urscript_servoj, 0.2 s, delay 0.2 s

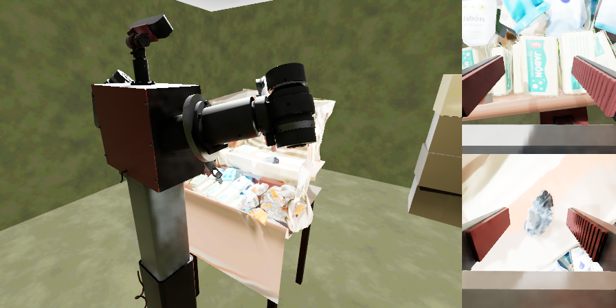R joints -13 92 79 -43 11 97 73, 633 -40 108, 32 -7 -95, -57 -81 -13, 71. L joints 36 99 -17 -105 -18 123 -104, 321 98 -13, 54 9 -84, -6 -99 -14, 81. Camera -430 -635 506, 72 60 -34, 64 -77 0
servoj([-0.2294, 1.6090, 1.3768, -0.7572, 0.1980, 1.6951, 1.2669]) # right
rq_move(43) # right
servoj([0.6315, 1.7338, -0.2887, -1.8356, -0.3222, 2.1441, -1.8065]) # left
rq_move(13) # left

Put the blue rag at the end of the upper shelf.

servoj([-0.2320, 1.6160, 1.3870, -0.7688, 0.2020, 1.6950, 1.2942]) # right
rq_move(41) # right
rq_move(14) # left
